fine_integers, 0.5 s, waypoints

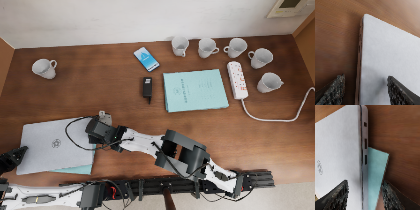R 229 305 27, 19 67 -71, 5 -73 -68, 42. L 184 629 27, 76 -26 -60, 6 -88 47, 54. Camera 66 25 789, 36 -2 -93, -6 -100 -1
22868,30518,2666,-23807,283,-2520,4198,18406,62916,2658,24643,3590,11073,5447

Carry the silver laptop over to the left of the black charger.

22097,31943,3632,-23538,63,-2339,4208,18712,60070,2531,23506,4129,10402,5532
